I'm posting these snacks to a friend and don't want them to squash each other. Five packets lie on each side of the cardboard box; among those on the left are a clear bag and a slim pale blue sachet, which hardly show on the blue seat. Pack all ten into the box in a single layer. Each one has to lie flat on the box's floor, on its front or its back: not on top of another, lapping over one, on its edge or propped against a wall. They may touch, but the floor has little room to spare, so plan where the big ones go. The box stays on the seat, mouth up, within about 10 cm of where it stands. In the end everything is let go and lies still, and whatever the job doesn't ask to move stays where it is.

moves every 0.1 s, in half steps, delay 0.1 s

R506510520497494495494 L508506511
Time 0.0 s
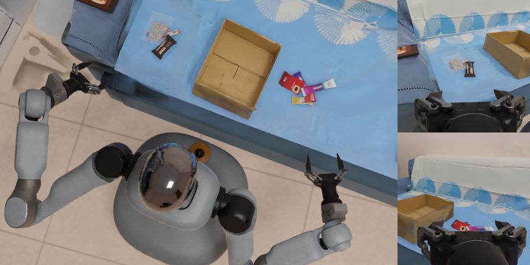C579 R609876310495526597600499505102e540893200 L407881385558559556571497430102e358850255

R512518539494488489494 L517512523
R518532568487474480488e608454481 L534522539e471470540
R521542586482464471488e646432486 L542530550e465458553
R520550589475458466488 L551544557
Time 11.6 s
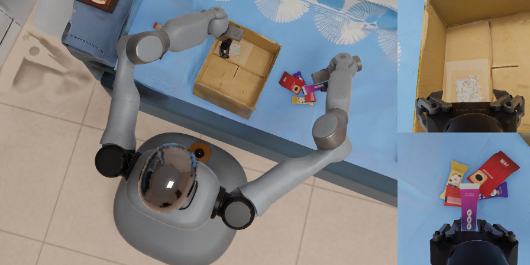C579 R624928387501600508472493596032e598808306 L534923428529595506459519411100e447807378

R422422519498520501500 L444388501498500501500
R397440523496524502500e485464501 L410416518498498505494
R391452524496526502500e482472509 L393442534498496508494e431470489
R381464523496528505500 L376478543494494510488e436492495
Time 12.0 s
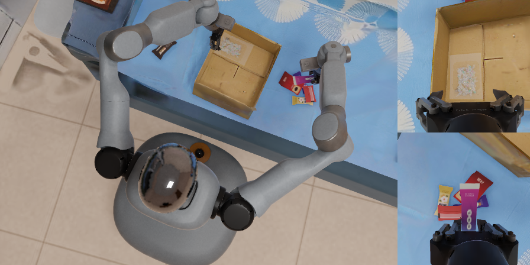C579 R606913391503600505491495599032e594799306 L517903430526596505459516410096e433796376

R385468523496528502500 L380490548494494510488
R387470522496530500500 L376500552495494512488
R386470520494530501500 L374504553496494514488
R385470523494530501500 L374512553494494514488
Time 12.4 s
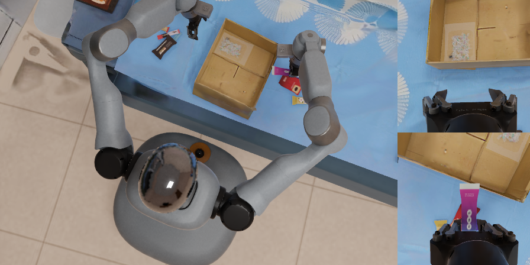C579 R584907395503600501515499599032e588795312 L494903438518598501461508408081e424796375

R387470522496530500500 L374516553493492513488
R389470521496528500500e457492534 L373524554495492512488e473534510
R389470521496524500500e453494536 L372528552495492512488
R399474522496520502500 L390530545496494509488
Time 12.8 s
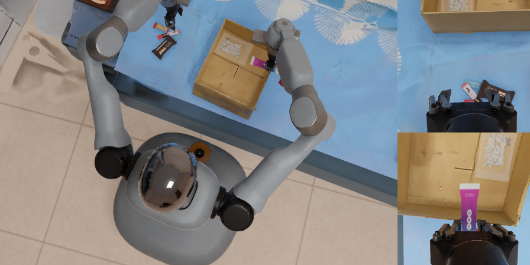C579 R562902399503600497536502593032e579792319 L470907448510599497464500407065e420801376

R412478517498514501500 L398528543498496508488
R441484513498510501500 L419520532498496505488
R456488510 L440514523497496504488
R480494506e479486507 L470506511499498503488
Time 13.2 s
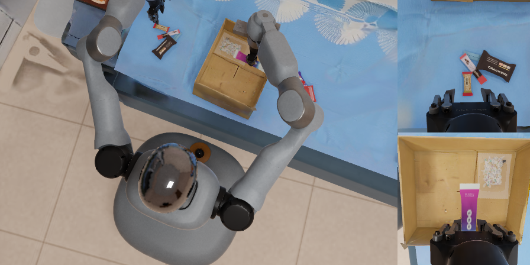C579 R549898402502600495543503590032e572791324 L454911454507600495466497406050e418806378

R491498500e488486502 L488504507501498502490
R508498498 L496500502500500500494
R506500499 L496500500
L496500500
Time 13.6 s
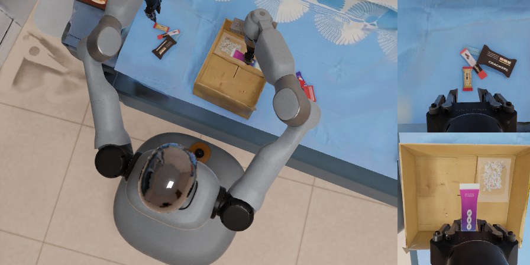C579 R547898403502600495542504590032e570790324 L453911455506600495466497406040e418807378

hold
hold
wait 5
R498520501 L504516498
R498540501 L507532496
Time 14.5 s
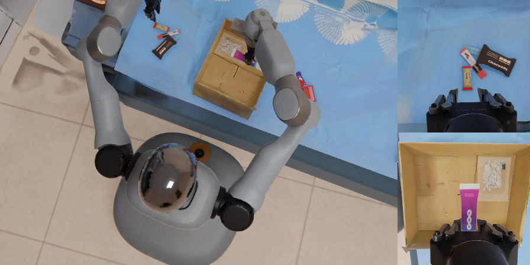C579 R548899403502600496543503590032e570792325 L453912455506600495466497406040e418808378

R495576496498502501500 L511552492502502499500
R493598495 L517562489
R491608491 L513560486
R489606492e493556524 L509554491
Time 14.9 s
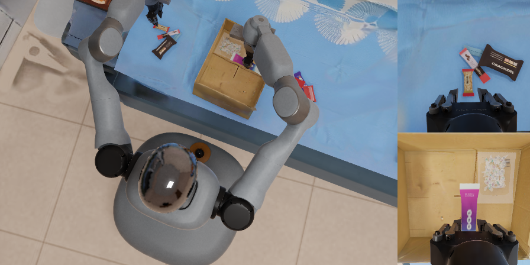C579 R548916403502600495543503590032e571800328 L454923453507600496466498406040e419812379

R489588492e489546522 L512542496
R496574493 L510534497
R497550495 L509522500
R495536496 L509514500
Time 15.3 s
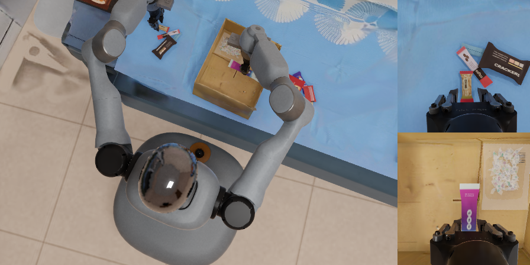C579 R547930402502600495543504590032e570807331 L455930452506600495466498406040e420815380

R497518499 L510504502
R497506499 L510500502
L510498502
L510498502
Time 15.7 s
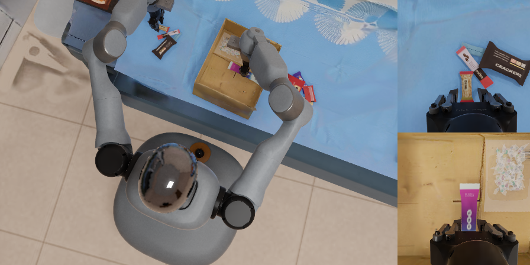C579 R547932402502600495543504590032e570810332 L455931453506600495466498406040e420816380

L507500501
hold
hold
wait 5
R500500500498500501514 L500500500502500499494
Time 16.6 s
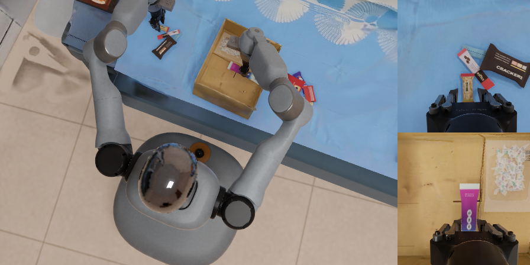C579 R547932402502600495543504590032e570810332 L456931453507600496466498406040e421816380

R500500500498500501510 L500500500502500499494
R501502502500500500507 L496498497500500500488
R502504499 L494498501500500500488
R502504499 L494498501500500500488
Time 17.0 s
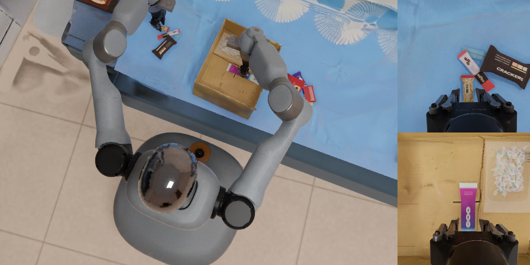C579 R547932402501600494543504590041e569810332 L457931453507600496465499406028e420816380

L494498501500500500488
L494498501500500500488
L494498501500500500488
L494498501500498500494
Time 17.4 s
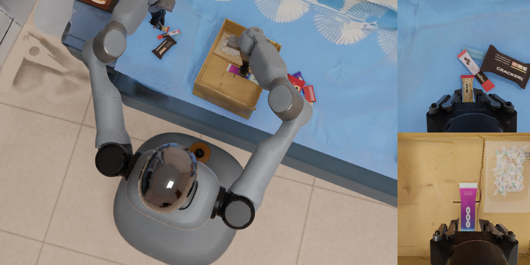C579 R546932402501600494543505590041e569810332 L457931453507600496465499406023e420816380

L496498500498498501494
R503478501 L496478500498500501494
R503454501 L498460501501500502504
R514414504 L508426498
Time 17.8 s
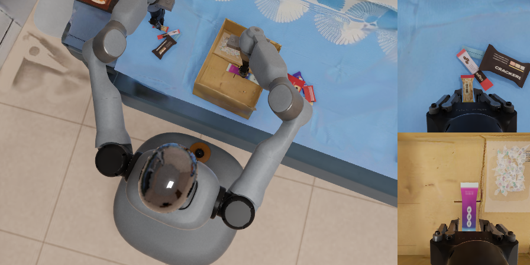C579 R546929401501600494543505590041e570806330 L457927453507600496465499406023e420813380

R525388500 L511406492
R557384492504508503515 L536402479500502500500
R584396480505516504515 L558408465498504501500
R612432463506532508511 L585432448497506499500
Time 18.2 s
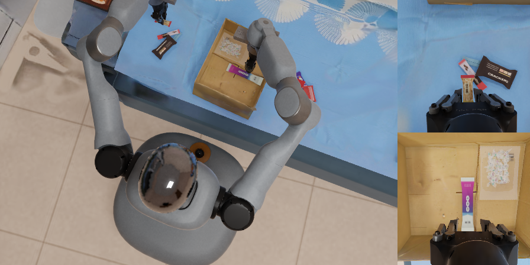C579 R556908399499600495547505588053e576796322 L463910449506600495465498406023e420803377

R620460457507544512500e572464419 L605452442499506498500
R627486449507552517500e575482415 L606474435498506501500
R634496449508556514500 L607482434498506501500
R632506446508560516500 L607486434497506499500
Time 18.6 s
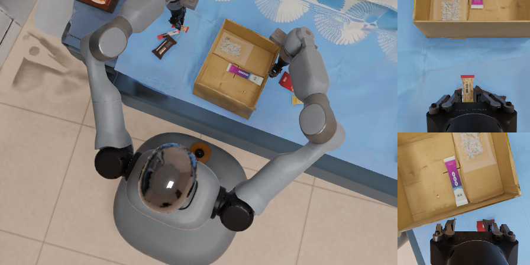C579 R580903391488599503574507567056e590791307 L484903437507600494462497407023e426796376

R624510448508560519500 L606486435497506499500
R624522448507556517500 L607486436498506501500
R629532449508554514500 L608486438
R615546452506548515500 L599488443500504500500
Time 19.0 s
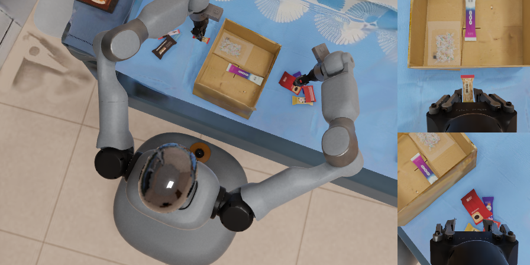C579 R604907382479597515593515533056e601795292 L506901424506600492460496409023e436794375

R601554455504540512500e525530466 L586488450500504500500
R570550470504526507500e508514494 L562490463
R552540475501514502500 L543492475
R526520486498506501500 L519496492
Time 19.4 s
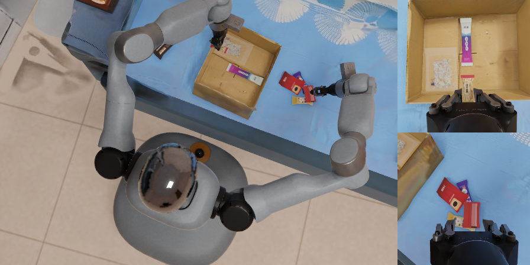C579 R619916376477595522597520515056e605799286 L519899416506600492458495409023e444793374

R511508494 L506498499
hold
hold
hold
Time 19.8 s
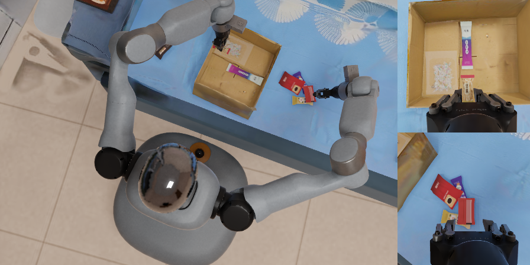C579 R621917375477595522597520514056e606800287 L520899416506600492458496409023e446793374

hold
R492514506 L497520499
R489528513 L498540496
R480544518501500497500 L495576491
R480552522e481506546 L495598491
R475552518e478506552 L493608490
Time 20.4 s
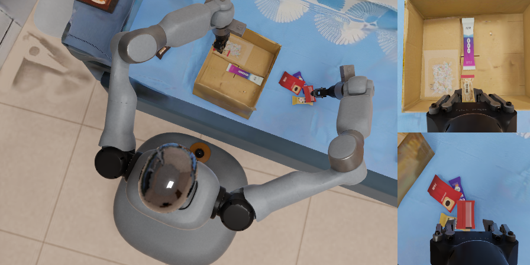C579 R618923378478595523597520513056e605802290 L521908416507600493458497409023e446797375

R491552505 L491604491
R498544501 L493586495
R495536503 L495570496e500552513
R495522507e485502528 L497548499e498540510
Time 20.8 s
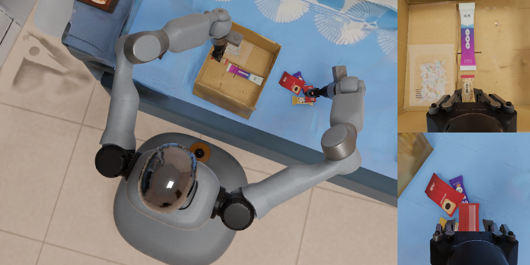C579 R616933380478595522597519513056e602805298 L519929415506600493458496409023e447808378

R495514507e481494528 L501534497
R504508498 L499514503
R505502497 L499504503
hold
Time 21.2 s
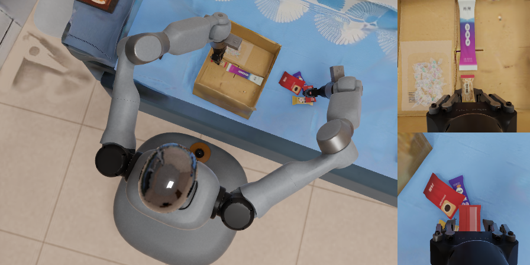C579 R615935381478595522597519513056e600805301 L519933414506599492458495409023e447813379

hold
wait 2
R500498500500500500494 L500498500500502500514
R500498500500500500494 L500500500500502500510
R500500500500500500488 L500500500500500500507
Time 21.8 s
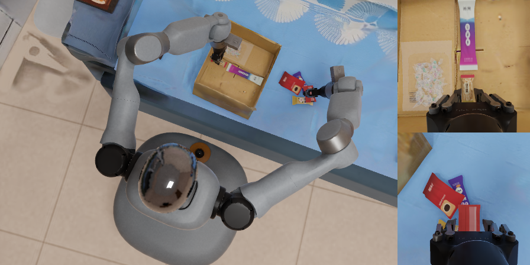C579 R615935381478595522597519513053e600805301 L519933414506600492458496410029e447813379

R500500500500500500488
R500500500500500500488
R499502498500500500488
R499502498500500500488
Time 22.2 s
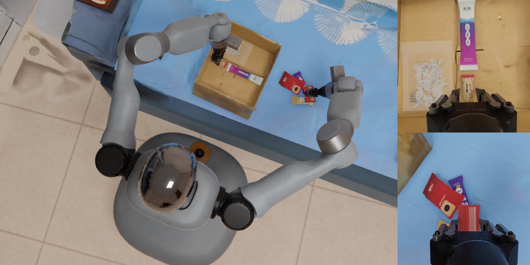C579 R615935381478595523597519513041e600805301 L519933414506600492457496410033e447813379

R499500498500500500494
R499500498500500500494
R502484499500500500494 L500476500
R503466501500502500504 L502452499
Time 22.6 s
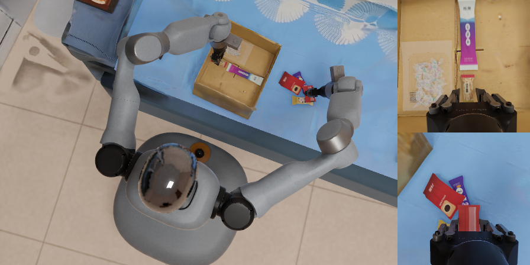C579 R615934381478595522597519514041e600803301 L519932414506600492458496410033e447811379

R500434504501496497500 L502410504
R495416507503488496500e480436492 L500384504
R474404523508476489500e468424499 L479368511501490497530
R456404532509466484500 L457370514501480497530
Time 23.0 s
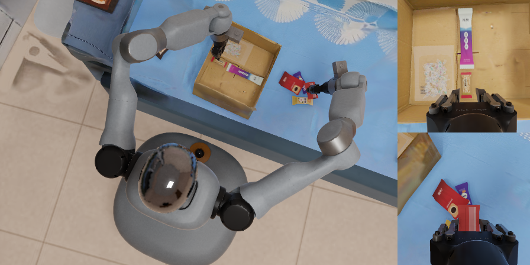C579 R614919383480595523596515522041e597794299 L518911415507599492460496408040e441801377

R428420543511456483500 L419406518503462496522
R418438550513454482500 L398440516504446495507
R407462552511452483500 L384480512502440495500
R406472552511450483500 L395498506502440495500e453412446
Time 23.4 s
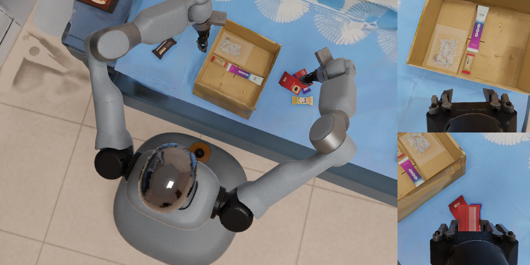C579 R599907392485596525586500552041e589783302 L501897419514599497495498400062e425789372

R406480552513450482500 L382516513504440500500e475416445
R405480551514452484500 L378524517504438500500
R399480554512454484500e469488523 L381532511502438499500
R399480556511454483500e470494525 L383538510501438497500e450484474
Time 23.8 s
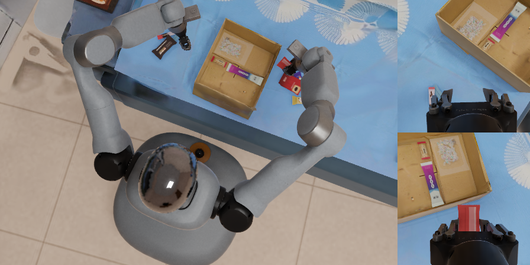C579 R584903401488595528566486574041e582779306 L483900423516599506534500406062e416778364

R401482553511462487500 L388544510501444497500
R411488545509470491500 L386548511502450499500
R437492531503480494500 L415540507501466497500
R454492524503488496500e501512511 L442528501501480497500e505486493
